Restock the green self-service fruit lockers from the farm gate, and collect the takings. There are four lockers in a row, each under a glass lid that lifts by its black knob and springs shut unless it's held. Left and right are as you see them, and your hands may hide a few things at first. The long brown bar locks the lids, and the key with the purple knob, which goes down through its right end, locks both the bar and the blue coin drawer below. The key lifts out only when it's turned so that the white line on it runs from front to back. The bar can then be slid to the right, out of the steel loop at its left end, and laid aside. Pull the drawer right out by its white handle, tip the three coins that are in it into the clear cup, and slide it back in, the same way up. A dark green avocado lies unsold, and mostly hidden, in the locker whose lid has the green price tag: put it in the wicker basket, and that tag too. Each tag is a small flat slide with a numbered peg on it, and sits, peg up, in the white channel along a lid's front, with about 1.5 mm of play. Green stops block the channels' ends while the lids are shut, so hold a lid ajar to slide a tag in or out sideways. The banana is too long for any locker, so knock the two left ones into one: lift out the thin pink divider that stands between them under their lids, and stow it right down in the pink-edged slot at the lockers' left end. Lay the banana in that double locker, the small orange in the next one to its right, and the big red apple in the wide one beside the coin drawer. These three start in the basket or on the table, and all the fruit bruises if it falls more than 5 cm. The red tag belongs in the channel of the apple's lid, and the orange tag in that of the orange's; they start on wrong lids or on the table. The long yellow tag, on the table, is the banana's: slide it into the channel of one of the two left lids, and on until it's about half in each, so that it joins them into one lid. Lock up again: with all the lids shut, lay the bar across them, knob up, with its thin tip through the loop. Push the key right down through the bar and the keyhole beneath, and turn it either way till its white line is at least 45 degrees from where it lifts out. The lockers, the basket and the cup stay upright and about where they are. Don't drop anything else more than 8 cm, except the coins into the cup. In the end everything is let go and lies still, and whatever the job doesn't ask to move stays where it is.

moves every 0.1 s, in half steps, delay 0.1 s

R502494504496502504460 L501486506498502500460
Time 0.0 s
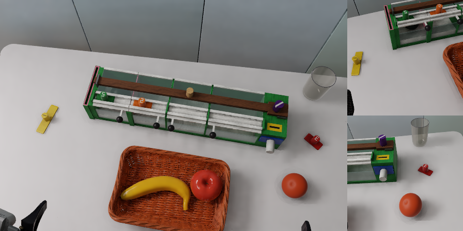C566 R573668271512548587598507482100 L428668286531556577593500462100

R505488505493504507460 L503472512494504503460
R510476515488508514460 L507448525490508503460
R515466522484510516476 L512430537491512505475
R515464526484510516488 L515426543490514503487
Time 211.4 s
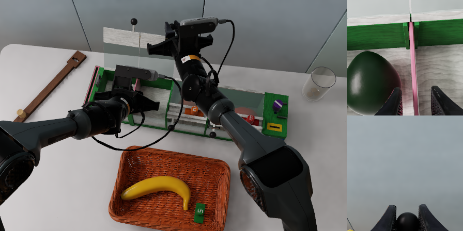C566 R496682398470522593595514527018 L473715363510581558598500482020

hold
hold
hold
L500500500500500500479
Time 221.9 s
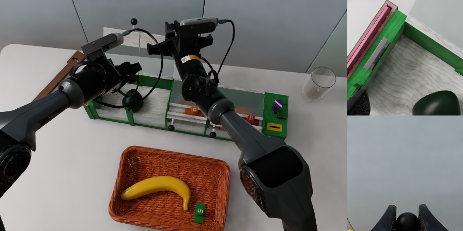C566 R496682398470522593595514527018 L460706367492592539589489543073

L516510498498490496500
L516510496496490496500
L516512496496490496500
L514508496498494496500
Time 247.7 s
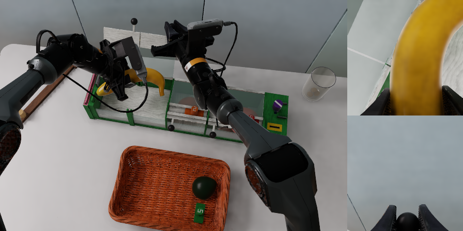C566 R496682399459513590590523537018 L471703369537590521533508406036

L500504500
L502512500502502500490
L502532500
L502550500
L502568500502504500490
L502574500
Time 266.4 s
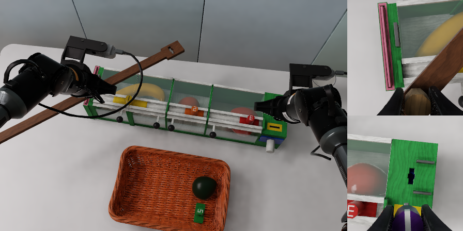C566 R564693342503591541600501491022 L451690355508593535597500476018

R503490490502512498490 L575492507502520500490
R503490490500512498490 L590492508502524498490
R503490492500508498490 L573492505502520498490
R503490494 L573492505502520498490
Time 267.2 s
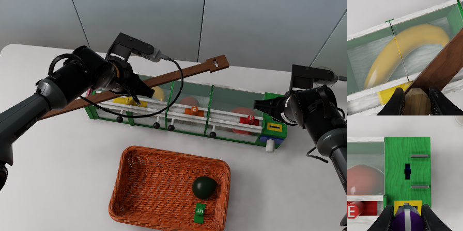C566 R565692341507591540598500482022 L476690356516593532588501453018

R502496498 L579492505502520498490
R500496500 L591490505502524496490
L573490501502520496490
L573490501502520496490
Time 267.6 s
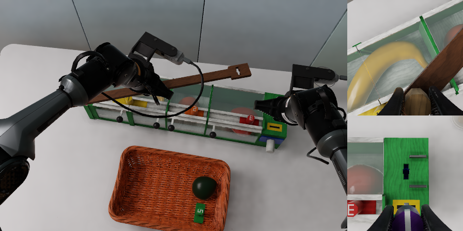C566 R565691341507591540599500483022 L487690357519593530584501445018

L579490503502520498490
L591490505502524498490
L573492501502520498490
L569502504502526496490
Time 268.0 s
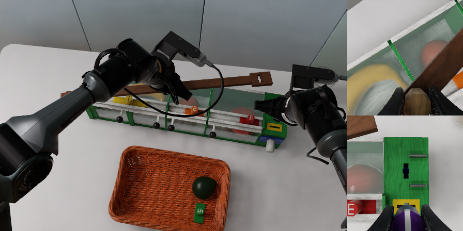C566 R565691341507591540599500483022 L501690358523593528576501435018

L572512510502530496490
L562510511502528498490
L553520508502526498490
L543524507502524498490
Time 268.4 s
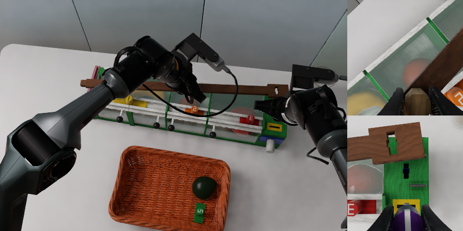C566 R565691341507591540599500483022 L509694359526593524567501426018

L539522509502522496490
L529512509502516496490
L523510505502508496490
L519506506502504496490
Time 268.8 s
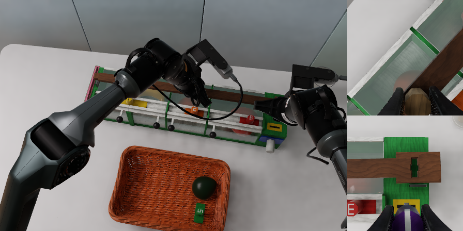C566 R565691341507591540599500483022 L514700360528594520558500419018

L519506506
L519504506503502494490
L521502504503502494490
L519496504503502494490
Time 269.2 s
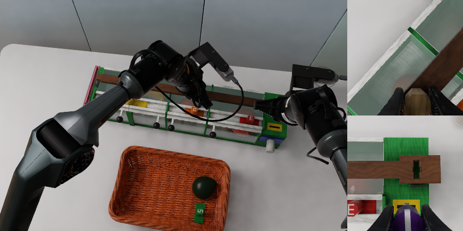C566 R565691341507591540599500483022 L515703360528594520558500418018

L516500502503502494490
L515502504503502494490
L513498505503502494490
L510496503
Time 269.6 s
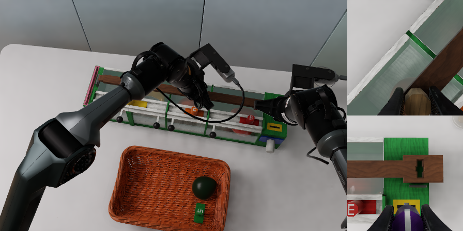C566 R565691341507591540599500483022 L516704360529594520558500418018

L508496503
L508494503
L508494503
L508492503
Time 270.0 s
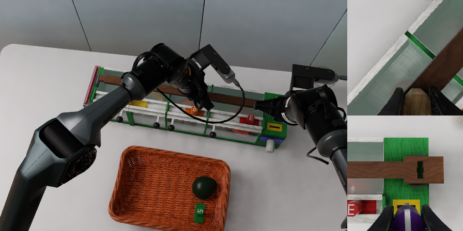C566 R565691341507591540599500483022 L516705360529594520557500418018

L506490503
L504492504
L502494502
L500496502
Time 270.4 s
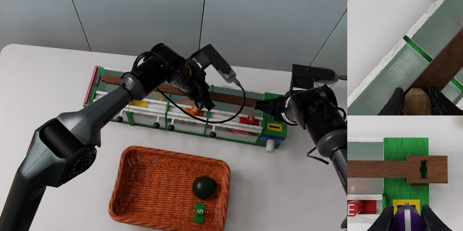C566 R565691341507591540599500483022 L517704360530593520557499418018

L500496502
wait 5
L500500500
L500502498
L500508498
L500512496
L497518494
L495520495
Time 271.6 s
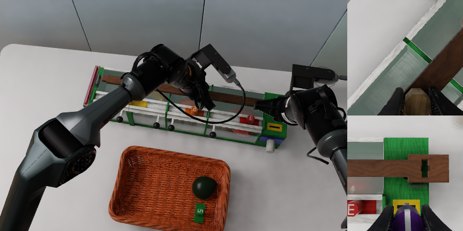C566 R565691341507591540599500483022 L517705360531593521557500418018

L496518498500500498490
L494514501
L492510503
L490508503
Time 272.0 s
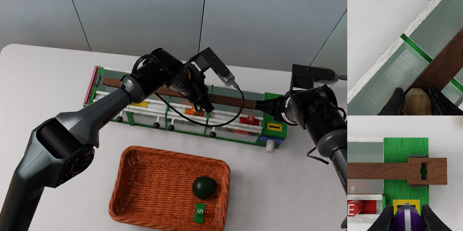C566 R565691341507591540599500483022 L517707360532592521557499418018

L492508503
L492508503
L494508501
L494508501
L494508501
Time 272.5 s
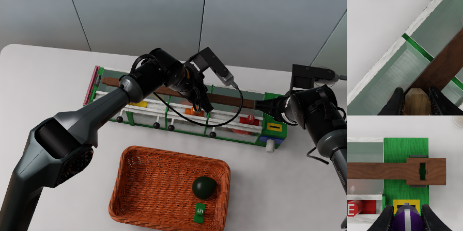C566 R565691341507591540599500483022 L517707360532592521556499417018

L494508501
L496506500
L498506498
L500504498
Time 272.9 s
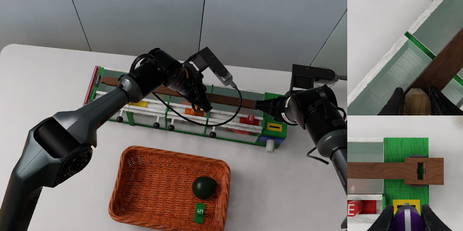C566 R565691341507591541599500483022 L516707360532592521556499417018

L500504498
L500504498
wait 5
R502502502
R503502506 L498502500
R503502510 L496502500
R504504516502502500490 L496502500
R506510513 L496502500
R506514515 L494502501
R508512517 L494502501
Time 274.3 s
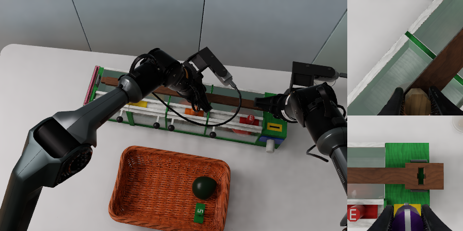C566 R565691342507591541598500483022 L516707360532592521557499418018

R508510519 L494500501
R508510519 L496498500
R509512521 L496498500
R511512521 L496498500
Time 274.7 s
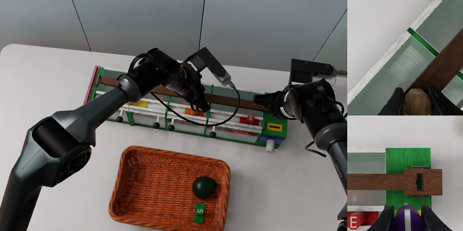C566 R565691345507591541598500482022 L515708360532592521557499418018

R511512521 L494498501
R510510519500500498490 L494498501
R508510519 L494498501
R508512519 L492498501
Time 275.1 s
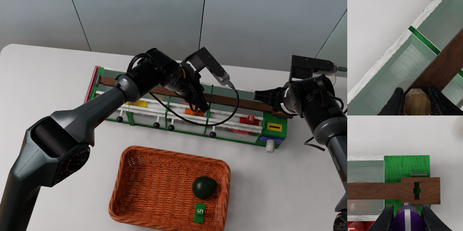C566 R566692347508591542598500482022 L515708360532592521557499418018

R510512519 L488498501
R510512517500500498490 L486498502500500504490
R510512517 L486498504
R510512519 L484498504
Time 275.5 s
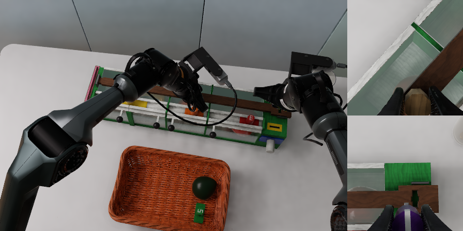C566 R566693350508590542598500481022 L514708360532592521557498418018

R510510517 L482498504
R512510515 L484498504
R512510513500500498490 L486498504
R509510509 L488498503
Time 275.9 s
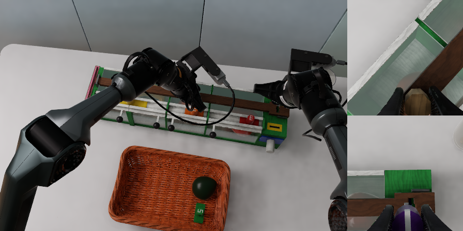C566 R566693352508590542598500481022 L512708361532592521558498418018

R509510505 L490498503
R508510503 L492498503
R508508503 L494498503
R508508503 L494498503
R506508503 L494498503
R506508503 L494498503
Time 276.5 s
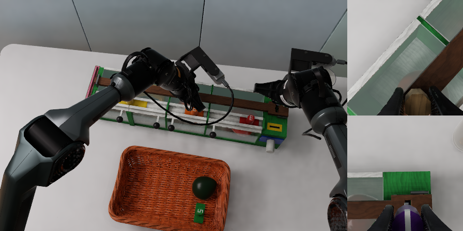C566 R567694353509590542598499481022 L512708361532592521558498418018

R504504504 L496498500
hold
hold
hold
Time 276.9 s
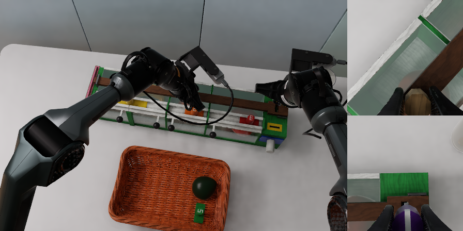C566 R568695353509590542598499481022 L511707361532593521558498418018

hold
L500498500500502502517
L498500500500500502517
L500498500502500502512
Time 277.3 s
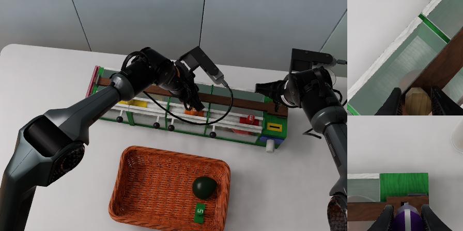C566 R568695353509590542598499481022 L510708361531593520557499418026

L506494503
L510494501
L510496501
R498502498 L508494499
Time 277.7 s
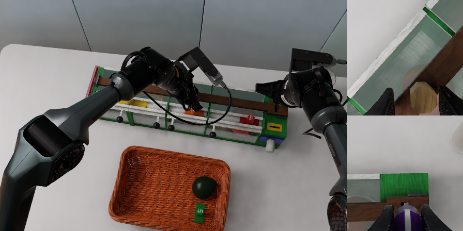C566 R568695353509590542598499481022 L510708361529593521557501418033

R498504498 L508492499
R500508498 L504488496
R500512498 L501486494
R500512496 L503486494
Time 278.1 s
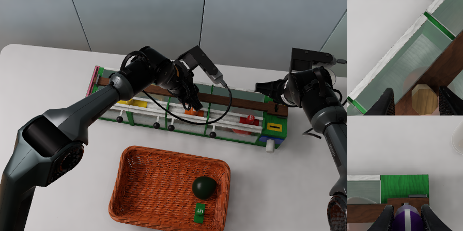C566 R567694354509590543598499481022 L510707362530593522557501418033

R499516494 L501488492
R499518492498502500490 L499488490
R499518492 L499488490
R499516492 L499486490
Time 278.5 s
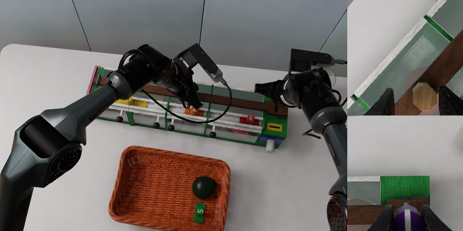C566 R567696354509590543598499482022 L510704361530592523557501418033

R501514492 L499484488
R499514492 L499486490
R499514492 L499484490
R499514490 L501484490496500500500
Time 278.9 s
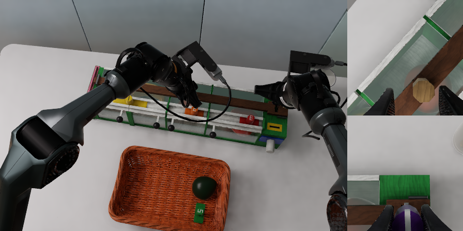C566 R568697354509590543598499482022 L509702361530593523557501418033

R499514490 L501486490
R499514490 L501482490
R499512490 L501480490
R497510490 L503480492
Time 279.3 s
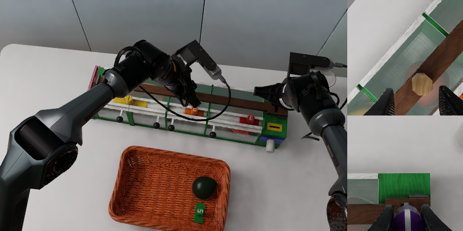C566 R567698353509590543598499482022 L508700360530593522557501418033

R497512488 L503480492
R498514486 L503480492
R498512486 L503484492
R498512486 L503486492
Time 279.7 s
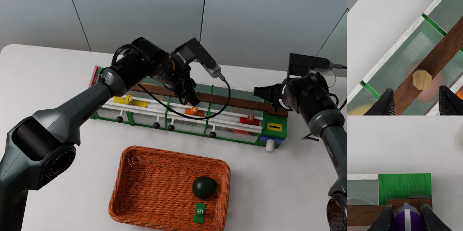C566 R567699353509590543598499481022 L508697360530593522557501418033

R496510486 L505488491
R496516486 L505490491
R496520484 L505492493
R496524486 L505494493
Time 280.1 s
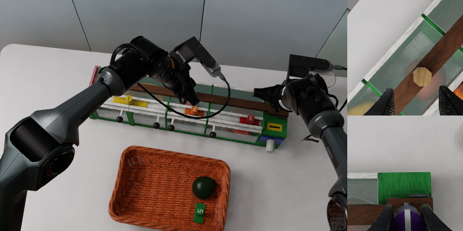C566 R567699353509589544598499481022 L507697360530593522557501418033

R499530488 L505494493
R499532488494502501490 L505496493
R500500500500500500490 L500500500500500500500
hold
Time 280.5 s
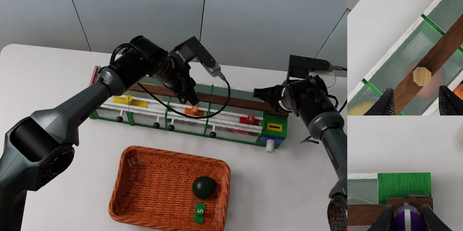C566 R567699353509589545598499481022 L507696360530593522557501418033

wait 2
R498502498
R498498498
R500494500
R500488500
R500482500
R498478496
R497480492496502502490
R497480488494502503490
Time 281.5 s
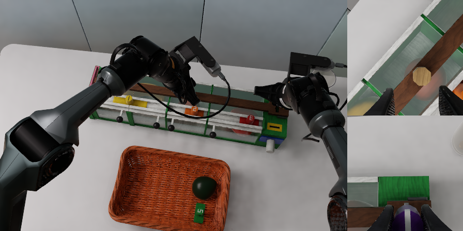C566 R568697354510589545598499481022 L507696360530593522557501418033

R497488488494502503490
R499496488494502503490
R499502492
R499504494
